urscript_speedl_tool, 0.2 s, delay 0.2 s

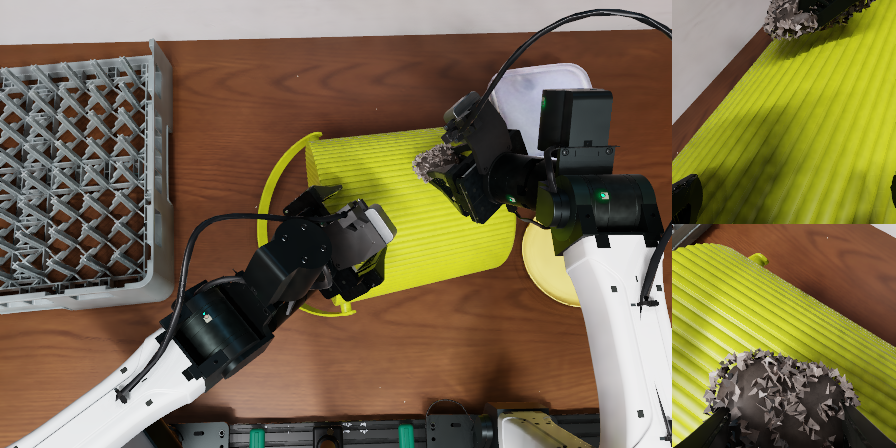R 140 605 281, -55 69 47, 71 8 70, 44. L 27 618 210, 56 51 66, 60 30 -74, 90. Camera 885, 0 95 32, 100 0 0

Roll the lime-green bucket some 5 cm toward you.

speedl(in_tool([0.053, 0.007, 0.039, 0.02, 0.00, -0.03]), a=5) # right
rq_move(151) # right
speedl(in_tool([-0.018, 0.041, -0.014, 0.19, 0.07, 0.22]), a=5) # left
rq_move(0) # left
